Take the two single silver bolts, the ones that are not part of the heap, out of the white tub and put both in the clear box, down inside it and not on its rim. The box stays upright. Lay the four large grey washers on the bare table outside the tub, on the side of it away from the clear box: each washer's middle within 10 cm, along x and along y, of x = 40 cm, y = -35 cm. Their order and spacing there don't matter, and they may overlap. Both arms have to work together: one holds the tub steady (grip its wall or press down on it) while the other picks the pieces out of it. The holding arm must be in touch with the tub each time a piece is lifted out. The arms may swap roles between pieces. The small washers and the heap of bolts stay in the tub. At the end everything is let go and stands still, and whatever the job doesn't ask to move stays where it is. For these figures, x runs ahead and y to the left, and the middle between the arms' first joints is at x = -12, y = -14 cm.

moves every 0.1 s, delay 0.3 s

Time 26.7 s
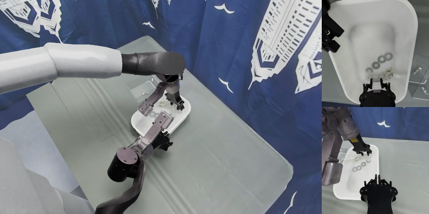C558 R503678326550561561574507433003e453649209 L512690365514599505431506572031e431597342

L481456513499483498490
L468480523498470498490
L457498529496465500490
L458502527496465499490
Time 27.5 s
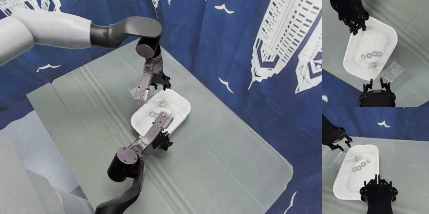C558 R503678326550561561574507433003e453649209 L494671377512599507403510522031e409588364

L471502522499476500490
L477501516499481499490
L489501507499491499490
L496501502
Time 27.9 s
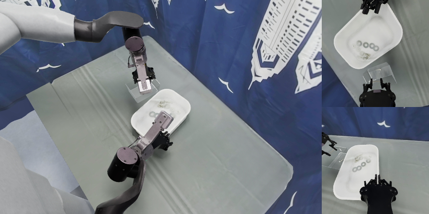C558 R503678326550561561574507433003e453649209 L478673386508599507404510475031e397588369

hold
hold
hold
R500500500500500500526 L501516501
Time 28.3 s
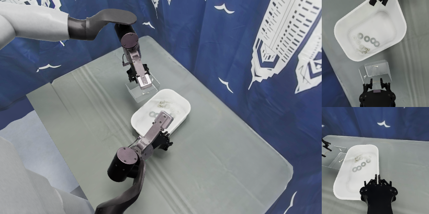C558 R503678326550561561574507433003e453649209 L474674389508599507407510464031e393588371

R500500500500500500526 L502533501
R500500500500500500520 L500540500
R500500500500500500505 L499536500
L499522501500500501514
Re508499499 L499511500500500501511
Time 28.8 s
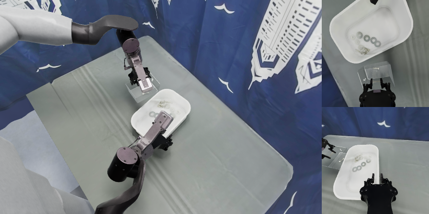C558 R502678326550561561574507433025e453649209 L475681389509599506407511464031e394591370

Re508499499 L500503501501500500508
R502499500 Le503495500
Le503495500
L500498502
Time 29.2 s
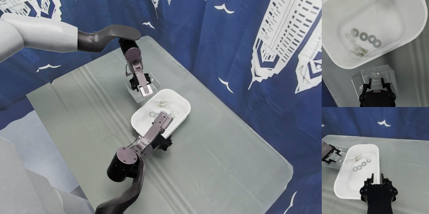C558 R502678326550561561574507433027e454649208 L475689390508599506407510464040e397595368

L501498501
L501499500
hold
hold
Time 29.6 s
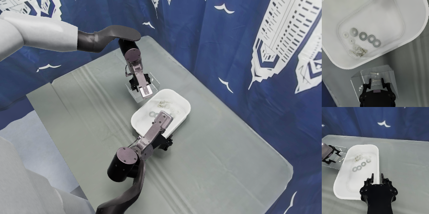C558 R502678326550561561574507433027e455648208 L474689390508599507407510464041e397594368

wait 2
R500489500499499500510 L500487500
R500479501499499500510 L500473500
R498475510497487499507 L499454497498497497460
R493481517493475499500 L498443492496494495460
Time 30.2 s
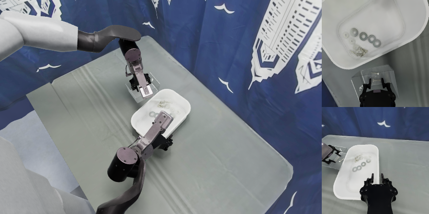C558 R502678326549562561574507433029e456648208 L475688389508599507407510464041e396593369

R497486518491470496500 L493459479489484486471
R496489520491468496500 L488480467484475478491
R497493519490467496500e580460515 L478495463481472477500
R499493519489467495500e580447521 L478497461481473478500
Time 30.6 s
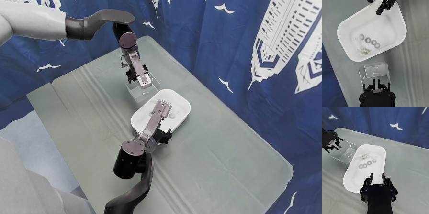C558 R499672330533567566588503453037e467645211 L474671386514599502411513456005e388587371

R502493519489468494500 L481498457481472478500
R501492520490468495500 L483499452481472478500
R500497521490467495500 L492503442483476481500
R500502521490467494500 L502505434485479483500
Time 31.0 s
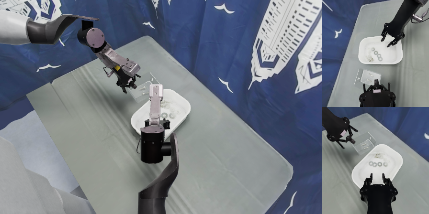C558 R494670338502576565600497500037e495630217 L470666371549587490443523421000e361591371

R497514523490470494500 L510505430487484486500
R494525524491473495500 L513506434488487489500
R493530520493479497500 L514509445490489491500
R494527516494485498500 L512513455491490492500
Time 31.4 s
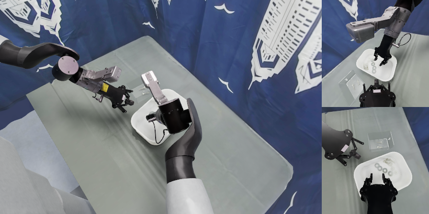C558 R491672346478584549588497546037e509608234 L470665349574567494480514403000e347596365

R495521511496490498500 L507518474493493494500e506531488
R495516509497492499500 L504521488494495496500e502524488
R497509504498496499500 L501515500497496499500
R499503502 L499506500
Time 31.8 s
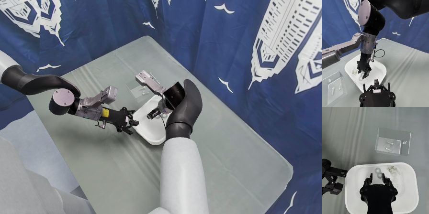C558 R488682353469589533572499569037e503602253 L475668330584555499497504400000e351607363

L500501501
hold
hold
hold
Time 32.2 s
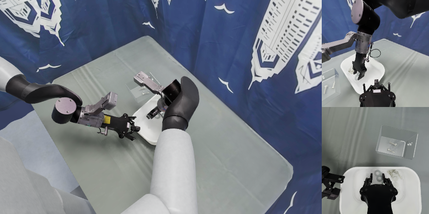C558 R488685354468590530569500573037e498602259 L476672329585553500500500400000e351612360

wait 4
L498502501
L497506503
L495509503
L496509502
L498505500
L498505500
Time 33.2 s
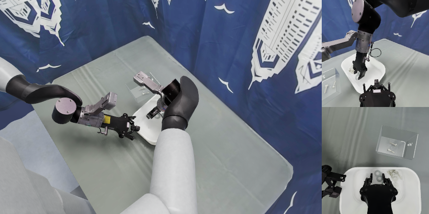C558 R487685354468590530569500573037e498602259 L476674330585553501501500400000e351612360

L497505500
L497504500
L497504500
L497504500
L497504500
L497504500
L497504500
L497503500
L497503500
L497503500
R499502502 L498503499
R498505503 L498503499
R496506504 L498503499
R496507503 L498502499
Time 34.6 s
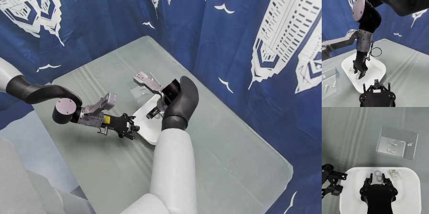C558 R487685354468590530569500573037e498602259 L476674330585552501501500400000e351612360

R498507502 L498502499
R499507500 L498502499
R499506499 L498502500
R499506500 L498501500
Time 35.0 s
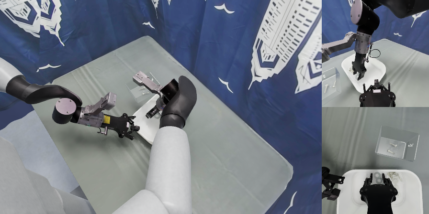C558 R487687356468590530569500573037e496602261 L476674330585552501501500400000e351612360

R499506500 L498501500
R499506500
R500505500
R500505500
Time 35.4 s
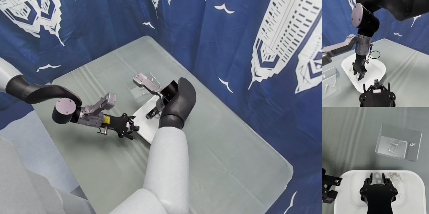C558 R486689356468590530569500573037e495603262 L475674330585553501501500400000e351612360

R500500500 L499501499
R500500500 L499500499
hold
hold
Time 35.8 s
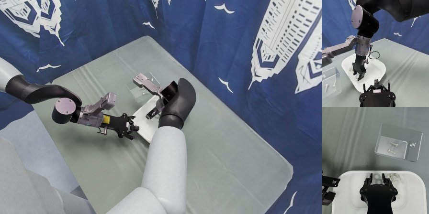C558 R487690356468590530568500573037e494604263 L475674330585553501501500400000e351612360

R500501500501500500484
R500501500501500500484
R501501499500500500489
R501501499500500500494
